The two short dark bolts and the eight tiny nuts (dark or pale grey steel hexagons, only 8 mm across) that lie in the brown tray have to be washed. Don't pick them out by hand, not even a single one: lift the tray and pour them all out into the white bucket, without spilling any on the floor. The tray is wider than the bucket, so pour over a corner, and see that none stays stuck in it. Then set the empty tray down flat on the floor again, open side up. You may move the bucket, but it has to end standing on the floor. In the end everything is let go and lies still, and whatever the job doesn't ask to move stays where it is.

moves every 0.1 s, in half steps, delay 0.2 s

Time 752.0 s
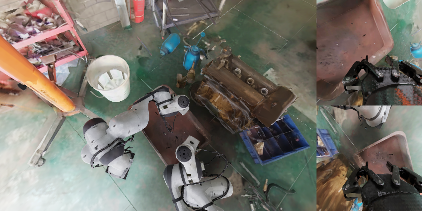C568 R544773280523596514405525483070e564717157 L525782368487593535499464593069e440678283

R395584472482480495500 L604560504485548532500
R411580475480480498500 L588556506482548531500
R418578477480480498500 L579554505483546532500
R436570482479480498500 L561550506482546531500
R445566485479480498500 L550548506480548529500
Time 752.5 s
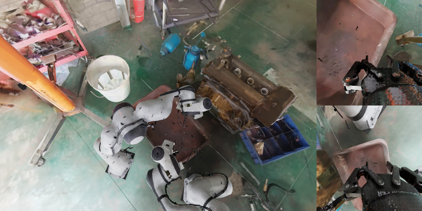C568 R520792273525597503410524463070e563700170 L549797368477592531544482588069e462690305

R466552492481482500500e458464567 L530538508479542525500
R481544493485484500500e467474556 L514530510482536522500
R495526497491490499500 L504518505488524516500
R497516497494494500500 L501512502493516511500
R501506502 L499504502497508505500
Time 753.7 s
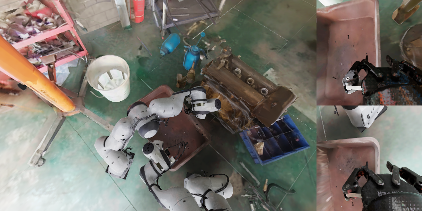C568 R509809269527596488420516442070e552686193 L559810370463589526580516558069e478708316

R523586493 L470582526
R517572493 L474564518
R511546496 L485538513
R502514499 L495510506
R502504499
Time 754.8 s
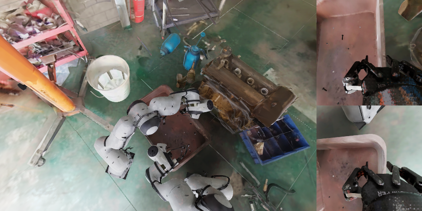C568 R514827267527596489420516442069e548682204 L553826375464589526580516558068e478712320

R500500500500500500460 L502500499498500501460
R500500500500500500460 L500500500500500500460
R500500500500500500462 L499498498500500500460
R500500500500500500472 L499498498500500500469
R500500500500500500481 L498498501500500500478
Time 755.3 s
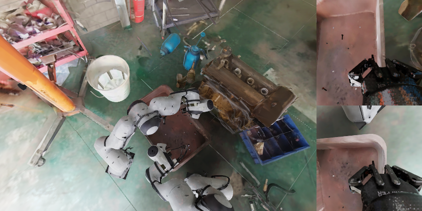C568 R515827267527596489420516442024e548682203 L553827375463589526580516558026e478712320

R500500500500500500491 L498500501500500500487
R501500502500500500495 L498500499500500500495
R501500502500500500495 L499500498500500500495
R501500502500500500495 L499500498500500500495
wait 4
R501492502 L499492498
R501486502 L498484499
R502462499 L495460497499498498495
R501442496501498498495 L492440494
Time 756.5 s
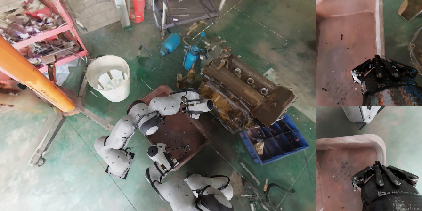C568 R514826267527596488420515442005e548683202 L553826375464589526580515558005e477711319

R507408488500492492495 L479402494496492493495
R512386484498488486495 L467378494496488487495
R522374483496482480495 L452364500494482481495
R526378484497480478495 L446368500495480478495
R537384491496476474495 L443380505494478473495
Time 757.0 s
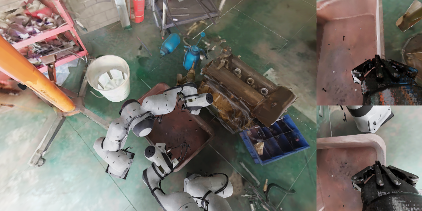C568 R517806265535593489426521437005e555688186 L548804376469592523577510564005e468699314

R541382498496474472495 L440382510493476471495
R545384509497472471495 L436388516495474470495
R546390515497474471495 L440394516497474470495
R547414517501476475495 L452416513498478473495
R539430519502480479495 L460432512497482478495
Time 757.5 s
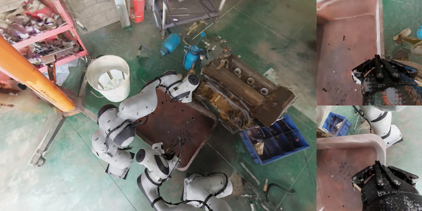C568 R526779264556583496446533423005e561693177 L534776379486598516563496578005e449683300

R535446519501482483495 L469448509499486482495
R534448521501482483495 L471450509499486482495
R530452522502482485495 L467448508501484483495
R532452522502482487495 L468448506501484483495
R535454525504480484495 L468450506503484482495
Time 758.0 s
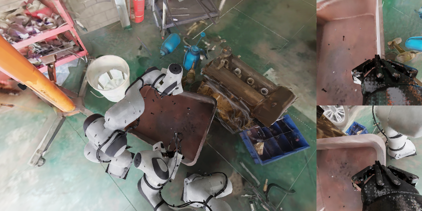C568 R538760270572569509470542414005e565695174 L522758384504599515544485589005e438677286

R535456527504480484495 L466450504503484482495
R540452534507476483495 L457446503505480482495
R545446538507472481495 L448442499506476479495
R554444546511466480495 L439436492509470476495
R555446550511464480495 L433436487512468478495
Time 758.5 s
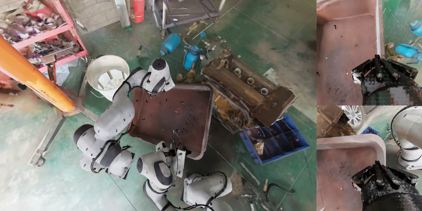C568 R546749276578558522490547412005e569698171 L512748386515597519527478594005e433676276

R558450560511460482495 L431440479511464480495
R559454563510460486495 L434444476512464484495
R557460577510458491495 L435446472511462488495
R555460584508456493495 L434444470510462491495
R544460604508456498495 L434444476507460496495
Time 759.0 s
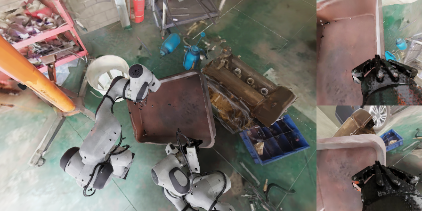C568 R562733291574539555530554421005e587710162 L492732383523591536488466593005e425679252

R537460614504456501495e545510511 L433442481506460498495
R518456626501458504495e519458534 L433436493503462503495
R505450632499462504495 L432430502501464504495
R482442633500468506495 L431416519502470506495
R471438630500472506495 L432412531501476504495
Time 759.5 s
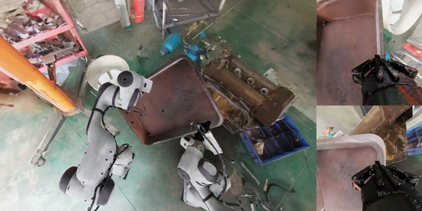C568 R572723319549535580557556440005e599715164 L473720378510588546454463581005e426685238

R457432618502480506495 L435402547502482506495
R448424610504486505495 L438394557504488505495
R440420596506494506495 L440384569506494505495
R437418588508496506495 L441384573507498504495
R438422578510500505495 L449384579510502505495
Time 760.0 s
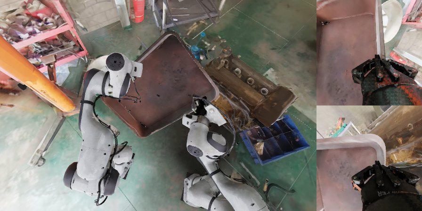C568 R565708346532536588565559452005e594692183 L457701386498588548442460571005e431682244

R437422574512502505495 L451384580512504505495
R434426571512506507495 L453384584512506505495
R433428569512508507495 L454386587512508505495
R431434569514508506495 L455390591514510504495
R431436569516508504495 L455392591516510504495
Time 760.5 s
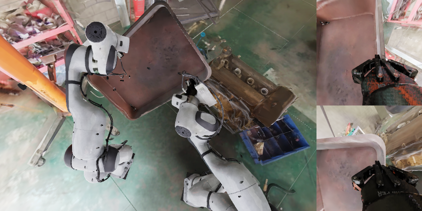C568 R549687368531528591563566458005e583680206 L441671407495582556444451567005e430676266

R435448568516508504495 L459406586516508504495
R440456564516508504495 L465418582515508502495
R458472546511506503495 L478446557511506501495
R471480528509502501495 L488462535508504500495
R483492507 L497480509
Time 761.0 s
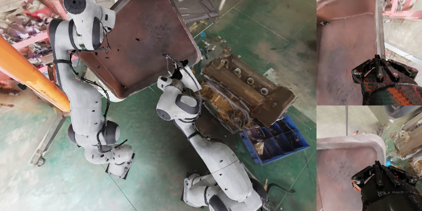C568 R535674386537517591558572462005e572675224 L431651429497575567450441564005e428677291

R487494500 L501486502
R489500499 L500494500
R489500499 L501492502
R489498499 L500492500
R489498497 L500490500
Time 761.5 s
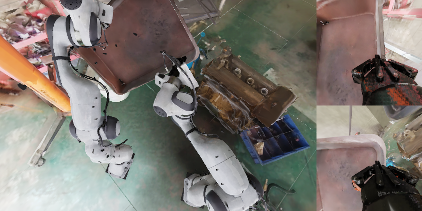C568 R534673388538515591558573464005e570675228 L430648432497573568450440563005e427678296

R489498499 L502494501
R492500500 L502496501
R494500500 L505498503
R494500500 L504498501
R496500499 L504500499
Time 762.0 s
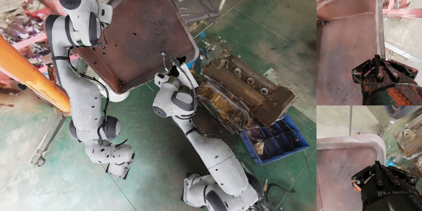C568 R533673388538515591558573464005e570675228 L429647432497573568451439563005e427678296

R496500499 L504500499
R496500499 L504500499
R496500499 L504500499
R496500499 L504502499
R496500499 L504502499
R496500499 L504502499
R496498499 L504502499
R488496510502500501495 L499494511502502499495
R483492520504502501495 L494486521504502499495
R465488555513504500495 L479470555512504498495
R454486581520504498495 L467462577518506499495
R439488607530502497495 L446460582529502497495
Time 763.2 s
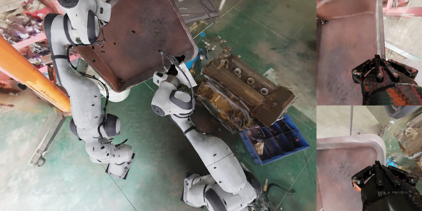C568 R531672391539513591557575465005e568676232 L428645435498571571451438561005e426679299

R437492614534498494495 L436466570532498494495
R439486588537492491495 L430474517534494494495
R467488542521494494495 L457490490520494496495
R469484522524492495495 L455496462521492494495
R468482512529488493495 L451492436527490494495
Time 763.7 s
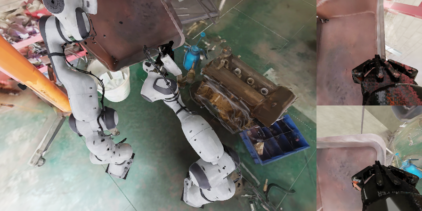C568 R517671414537489592560579485005e557682255 L413636450499552586448426544005e423681302

R455490516539482490495 L436496413536486493495
R474502496536484493495 L456510386534484496495
R489496478536486495495 L476512380534484496495
R505512467537488497495 L498526379535486500495
R514524464539488498495 L513534379536488501495
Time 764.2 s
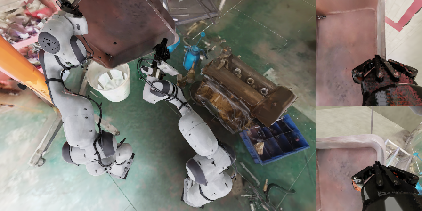C568 R509670417525463590564576513005e554684259 L400633429491528596440422517005e427676270

R529536458540488500495 L534542379539488503495
R536540453538490501495 L541548376537488503495
R539542448536490501495 L546552377535490506495
R535540445536492501495 L541552376533490506495
R529534443536492501495 L536550374533490505495
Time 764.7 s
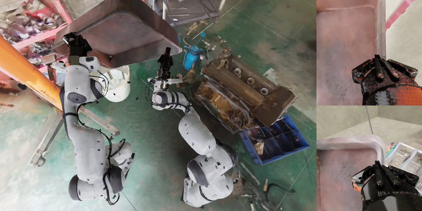C568 R514677409518439577561568540005e555683257 L405640401482499598440421488005e436685239

R525534440536492501495 L534552372533490505495
R518526442530492501495 L527546385528492504495
R515518445525494501495 L521542397524492503495
R507508462516496499495 L512526431515494502495
R506502473512498498495 L509516455509496503495
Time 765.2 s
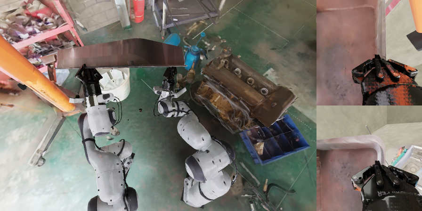C568 R520688395515419556555554564005e554685261 L414653368475469591444427460005e449707216

R502498487506498498495 L504506486
R503494491 L503500495
R502494493
R502496493
R502496493
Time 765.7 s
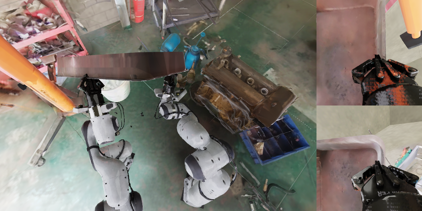C568 R521689391514416552554550568005e554685262 L415657360473463589445430454005e453716210

R500498494
hold
hold
hold
hold
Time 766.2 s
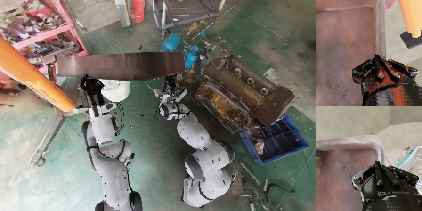C568 R521689390513415551554550568005e554685261 L415656360473463589446429454005e453716210

hold
R506496494496502501495 L509488508496502501495
R515494487492506502495 L515478514492504502495
R538484467480512504495 L537448532480510504495
R553476454473516506495 L553430549473516506495
R573466431463518509495 L576414562463520507495
R581462423457520509495 L586416568456522507495
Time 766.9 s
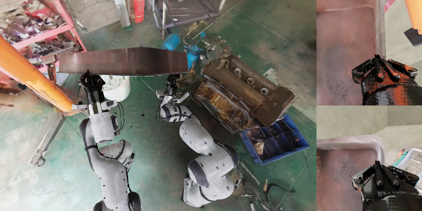C568 R527687386518420557557556561005e558682252 L420650363478470593446424463005e451714211

R583478416450516509495 L595446563449518505495
R582486414448514508495 L598468554447514506495
R577512411447510506495 L596514540447510504495
R576524408447510504495 L594540532446508502495
R568536395451510503495 L587570517450510501495
